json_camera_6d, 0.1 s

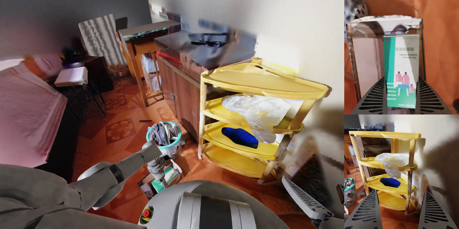R 397 200 395, 26 -30 92, 97 6 -25, 119. L -69 444 917, 12 76 64, 63 44 -64, 76. Base. Head 14 41. Camera 992, -12 -76 -64
{"right": {"position": [0.397, 0.200, 0.395], "rotation": [-0.020, -0.950, -0.310, 0.967, 0.061, -0.249], "gripper": 0.119}, "left": {"position": [-0.069, 0.444, 0.917], "rotation": [0.771, -0.478, 0.421, 0.626, 0.444, -0.641], "gripper": 0.076}, "base": [0.000, 0.000, 0.000], "head": [0.251, 0.712]}

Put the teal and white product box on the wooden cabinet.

{"right": {"position": [0.387, 0.198, 0.400], "rotation": [-0.009, -0.949, -0.314, 0.972, 0.065, -0.225], "gripper": 0.119}, "left": {"position": [-0.067, 0.437, 0.913], "rotation": [0.772, -0.480, 0.417, 0.623, 0.443, -0.644], "gripper": 0.050}, "base": [0.000, 0.000, 0.000], "head": [0.251, 0.712]}
